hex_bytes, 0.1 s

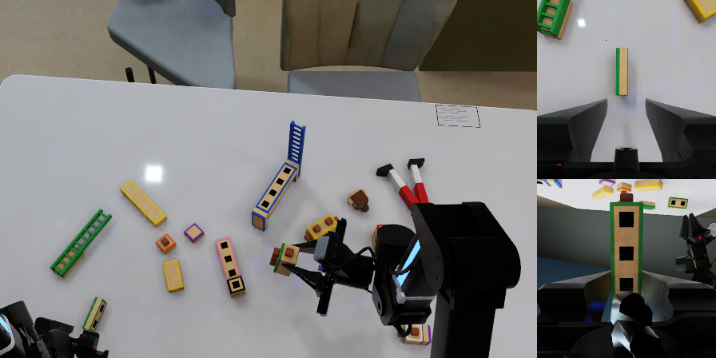R 46 852 337, -95 16 28, -27 9 -96, 31. L -341 965 231, 12 88 45, 97 0 -25, 44. Camera 1023, 1 86 50, 100 -1 0

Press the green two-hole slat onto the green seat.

800800800800800800FFF7F580280980B7F57F97B3
